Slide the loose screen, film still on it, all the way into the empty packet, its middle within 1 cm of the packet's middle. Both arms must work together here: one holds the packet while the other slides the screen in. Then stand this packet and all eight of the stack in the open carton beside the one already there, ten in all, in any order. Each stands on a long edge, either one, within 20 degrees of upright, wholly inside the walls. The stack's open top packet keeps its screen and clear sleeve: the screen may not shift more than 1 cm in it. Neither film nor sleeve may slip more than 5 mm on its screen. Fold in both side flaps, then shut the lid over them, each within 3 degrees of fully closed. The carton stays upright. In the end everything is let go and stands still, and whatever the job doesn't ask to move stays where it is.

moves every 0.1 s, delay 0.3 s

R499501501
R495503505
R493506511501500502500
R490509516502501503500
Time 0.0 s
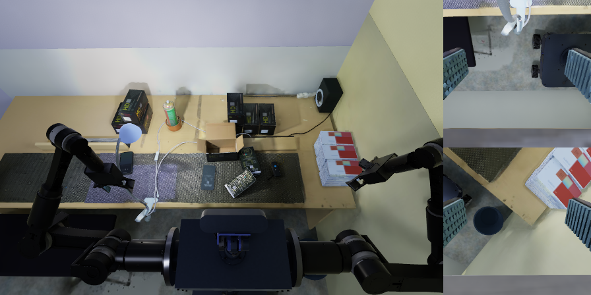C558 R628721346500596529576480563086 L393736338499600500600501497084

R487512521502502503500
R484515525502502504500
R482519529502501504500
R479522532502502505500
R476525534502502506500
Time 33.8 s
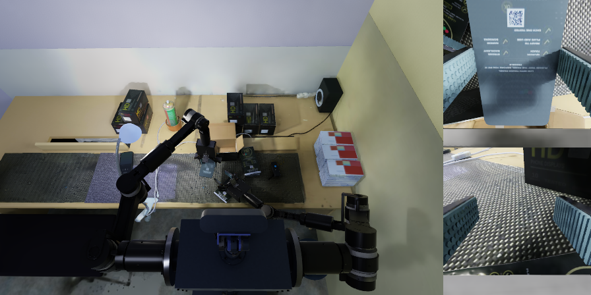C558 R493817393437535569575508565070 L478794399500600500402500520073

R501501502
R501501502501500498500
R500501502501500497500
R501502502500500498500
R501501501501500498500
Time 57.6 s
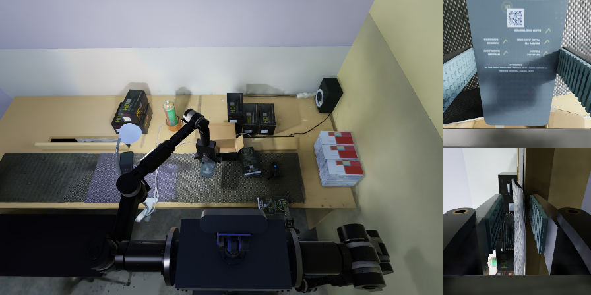C558 R582826345497500600500600500025 L478794399500600500402500520073

hold
R500500500500500500483
R500500499500500500483
R500500499500500500489
hold
hold
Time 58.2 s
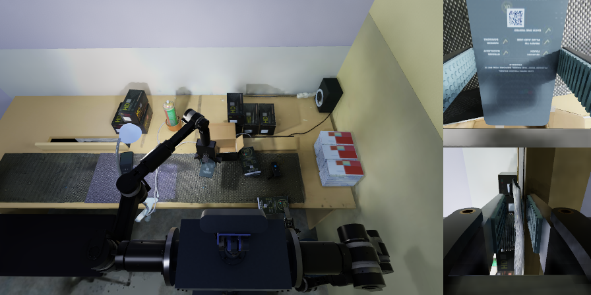C558 R582826346497500600500600500013 L478794399500600500402500520073

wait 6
R500496500
R500493501
R500490502
R499489502
R498488503
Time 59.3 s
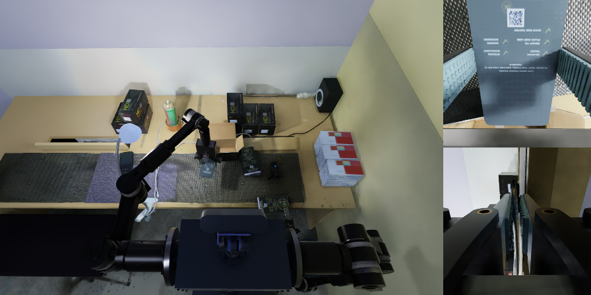C558 R582825346497500600500600500006 L478794399500600500402500520073

R497487504
R497487505
R497487505
R497487505
R497488505
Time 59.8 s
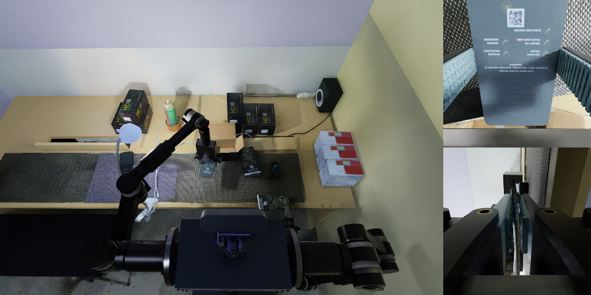C558 R581818347497500600500600500006 L478794399500600500402500520073

R493492504501498501500
R488496503501495503500
R486498503501494503500
R486498504501494503500
R487498504502494503500
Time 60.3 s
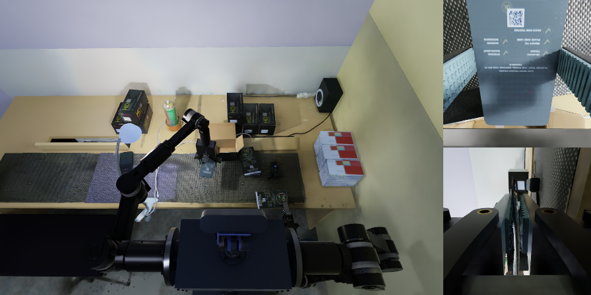C558 R578813349495499600499600501006 L478794399500600500402500520073

R487498504502494502500
R486498503501494502500
R486497503501494503500
R486498504501494503500
R487498504501494503500
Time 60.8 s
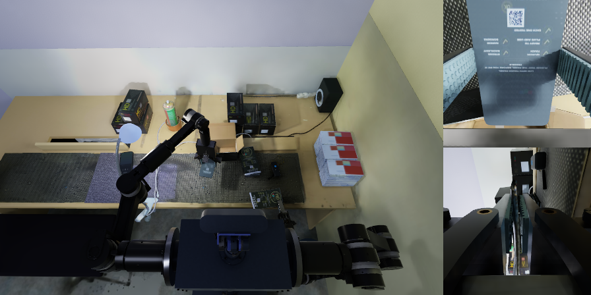C558 R570812351483496598493600503006 L478794399500600500402500520073

R487498503500494503500
R486498503500494502500
R486498503501494502500
R486497503501494503500
R487497504500494503500
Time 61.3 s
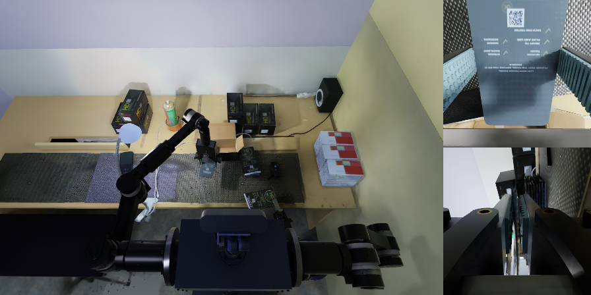C558 R563811353472494596488599503006 L478794399500600500402500520073

R487498504500494502500
R487498503501494502500
R486498503501494502500
R486498504500494502500
R487497503500495502500
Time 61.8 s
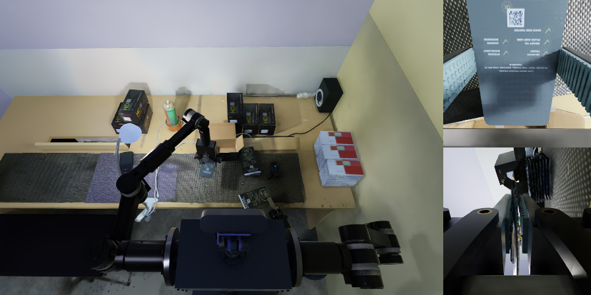C558 R557810355463492593483598502006 L478794399500600500402500520073

R487497503500494502500
R486498503500494502500
R486498503500494501500
R486498503500494502500
R487498503500494502500
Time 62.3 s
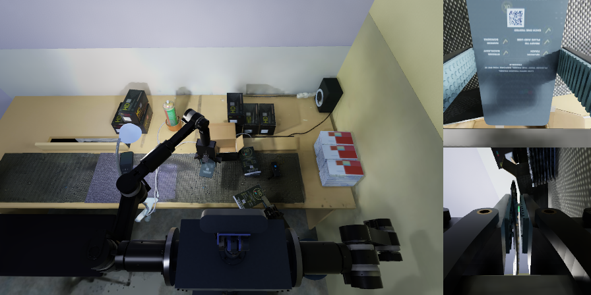C558 R549808357453490588478598500006 L478794399500600500402500520073

R487497504500494501500
R486497504500494501500
R486498503500494501500
R486497503500494501500
R487497503500494501500
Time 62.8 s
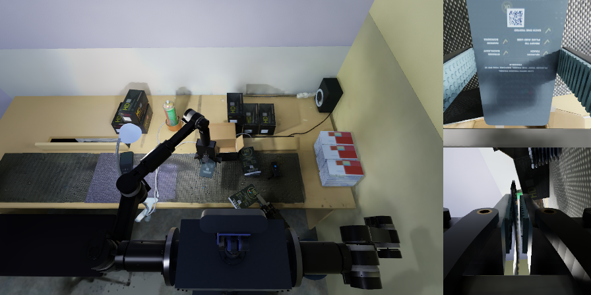C558 R541807358444489582476597497006 L478794399500600500402500520073

R487498503500495501500
R486498503500495500500
R485497503500494501500
R486497503500494501500
R487498503500494500500
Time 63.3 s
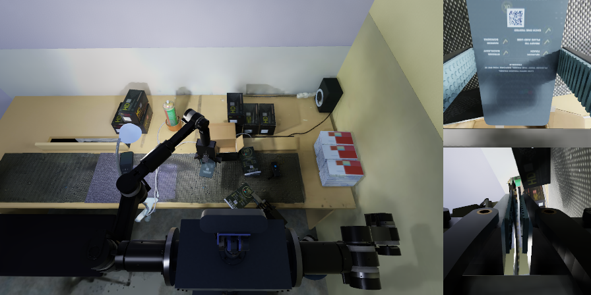C558 R535807360436489576475597494006 L478794399500600500402500520073

R487498503500494500500
R486497503500494500500
R486497503500495500500
R486497503500495500500
R486498502500494500500
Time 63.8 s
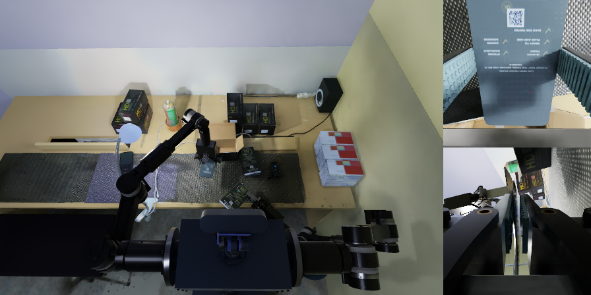C558 R528806361428488568475596490006 L478794399500600500402500520073

R487498502500494499500
R486497503500495499500
R486497503501495499500
R486497502501494499500
R487498502500494499500
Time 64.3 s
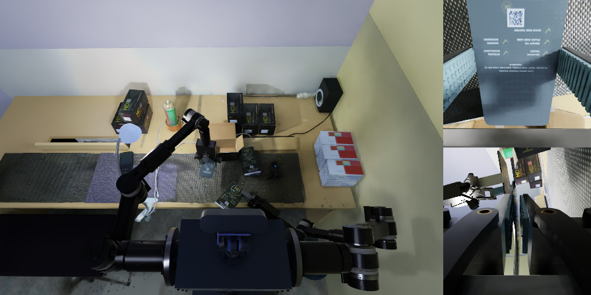C558 R521805363422489561477596487006 L478794399500600500402500520073

R486498502501495499500
R486497502501495499500
R486497502501495499500
R486497502501494499500
R486498502501494499500
